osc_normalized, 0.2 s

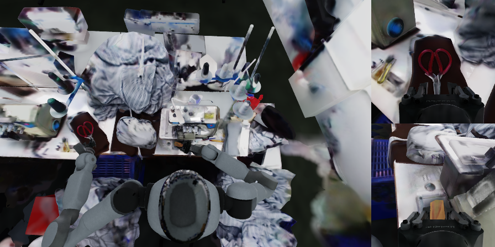R 342 65 2, 31 71 -64, 95 -25 18, 29. L 313 655 102, 56 42 -72, 60 -80 0, 42. Camera 29 3 1348, 33 1 -94, 5 -100 1

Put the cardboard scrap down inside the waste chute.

[0.001, -0.003, 0.003, -0.003, -0.003, -0.014, 0.14, 0.000, 0.000, 0.000, 0.000, 0.000, 0.000, 0.18]
